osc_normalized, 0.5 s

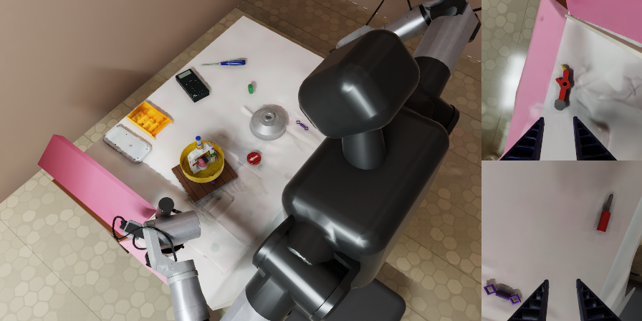R 226 -434 72, 9 -18 -98, -94 -33 -2, 29. L 359 297 48, 34 8 -94, 28 -96 2, 31. Camera -42 415 1153, 32 -39 -86, -78 -62 -1

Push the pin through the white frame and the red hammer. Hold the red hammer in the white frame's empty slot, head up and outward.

[-0.098, -0.175, -0.072, -0.148, -0.003, -0.299, 0.44, 0.000, 0.000, 0.000, 0.000, 0.000, 0.000, 0.39]
